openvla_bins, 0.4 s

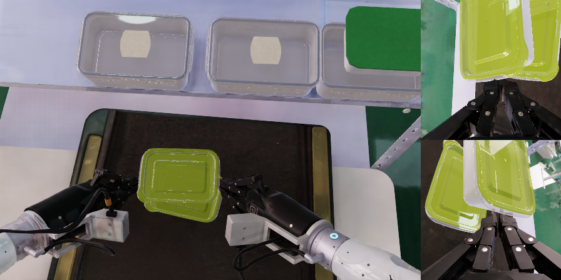R 19 86 933, -64 -31 70, 6 -93 -36, 0. L -140 79 938, 60 -30 74, -4 92 40, 0. Camera 1060, 0 -39 -92

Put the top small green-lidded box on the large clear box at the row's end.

128 129 129 128 128 128 0 128 129 129 128 128 128 0
